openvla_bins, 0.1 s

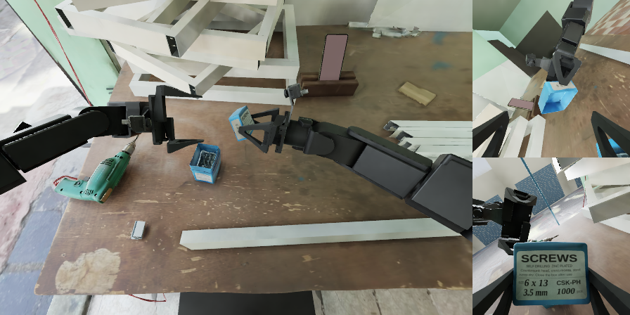R 28 -78 497, -95 -22 22, 30 -48 82, 74. L -84 -83 458, 100 0 0, 0 97 25, 91. Base. Camera 560, -2 -51 -86

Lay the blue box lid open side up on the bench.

129 129 122 122 116 135 153 128 128 128 128 128 128 234 128 128 128
